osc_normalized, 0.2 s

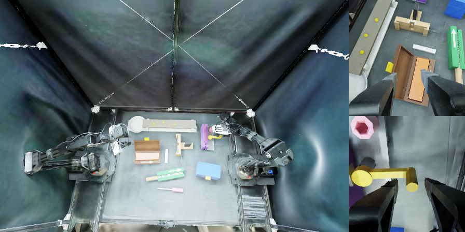R 212 -328 75, 1 0 -100, -4 -100 0, 33. L 93 226 301, 26 -71 -65, -94 -34 -1, 30. Camera -218 -1 1239, 44 -1 -90, 2 -100 2

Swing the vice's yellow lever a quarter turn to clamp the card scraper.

[-0.002, 0.002, 0.002, 0.000, 0.000, 0.000, -0.09, 0.000, 0.000, -0.002, 0.000, 0.000, 0.000, 0.05]
